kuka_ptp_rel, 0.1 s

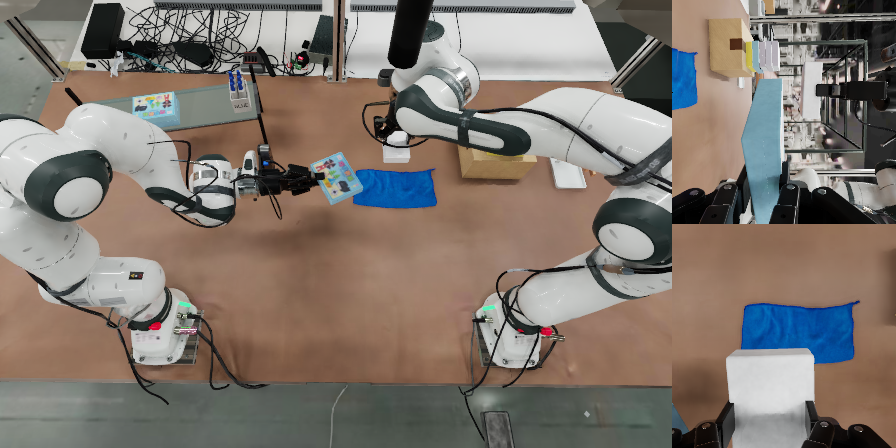R joints 24 -2 18 -112 -2 112 42, 410 -153 339, 3 -2 -100, 2 -100 2, 59. L joints 0 6 -36 -150 -127 109 74, 330 55 265, 9 -100 0, 0 0 100, 26. Camera -204 25 1159, 40 -2 -91, 1 -100 2

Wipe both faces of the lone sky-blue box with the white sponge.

R: PTP_REL {A1 0.75, A2 0.19, A3 0.72, A4 0.30, A5 -0.05, A6 -0.10, A7 -0.97}
R: GRIP(20.0)
L: GRIP(0.1)
